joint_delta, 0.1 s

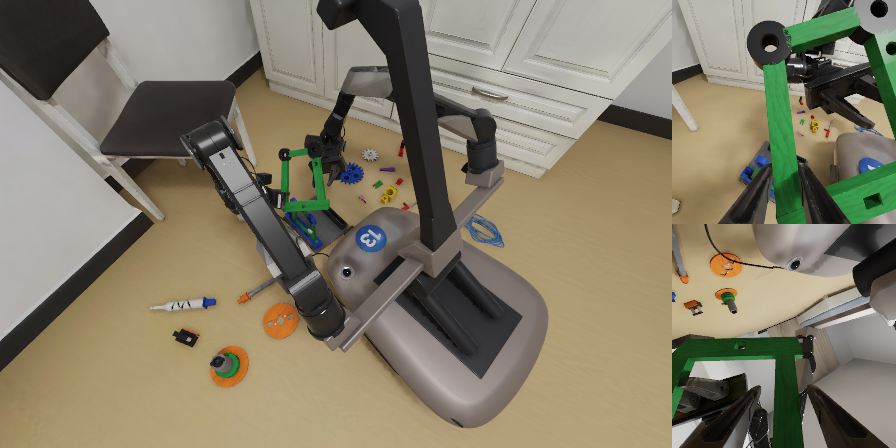R joints 36 141 -95 23 75 110, 244 61 401, -53 84 3, -77 -50 39, 46. L joints -9 112 -40 -33 -45 49, 327 153 361, 15 -78 -60, -93 -32 18, 24. Camera -182 429 1061, 38 -38 -85, -71 -71 0

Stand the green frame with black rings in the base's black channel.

R515490551397494558500 L500500500500500500476
